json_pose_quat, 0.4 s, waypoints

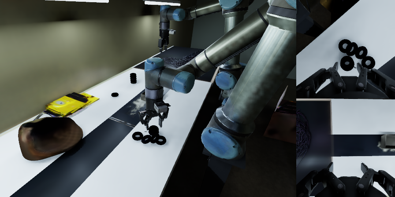R 570 -342 232, 0 0 -100, 1 100 0, 88. L 320 326 44, 0 0 -100, 64 77 0, 64. Camera 67 858 536, 41 -76 -50, -88 -47 0
{"right": {"position": [0.570, -0.342, 0.232], "rotation": [0.002, 0.004, 1.000, 0.000], "gripper": 0.088}, "left": {"position": [0.320, 0.326, 0.044], "rotation": [0.001, -0.343, -0.939, 0.002], "gripper": 0.064}}

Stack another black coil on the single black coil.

{"right": {"rotation": [0.001, 0.004, 1.000, -0.001]}, "left": {"position": [0.319, 0.327, 0.029], "rotation": [0.002, -0.343, -0.939, 0.002], "gripper": 0.059}}
